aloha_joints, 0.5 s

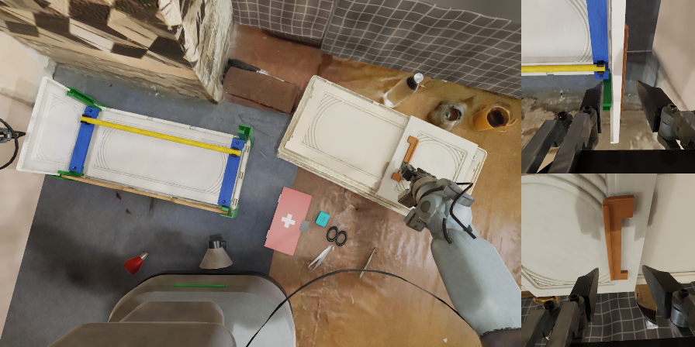R joints -16 2 -58 85 -68 15 -16, 401 -648 241, 45 -21 -87, 43 90 0, 47. L joints -64 -37 147 -78 71 -27 -18, 496 520 324, 24 -6 -97, 22 98 -1, 35. Camera 303 -199 1137, 9 2 -100, 0 -100 -2
[-1.115, -0.642, 2.568, -1.362, 1.233, -0.472, -0.316, 0.34, -0.284, 0.027, -1.020, 1.481, -1.179, 0.265, -0.272, 0.46]

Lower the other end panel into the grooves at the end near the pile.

[-1.115, -0.642, 2.568, -1.362, 1.233, -0.472, -0.316, 0.34, -0.306, 0.138, -1.040, 1.329, -1.188, 0.244, -0.216, 0.46]
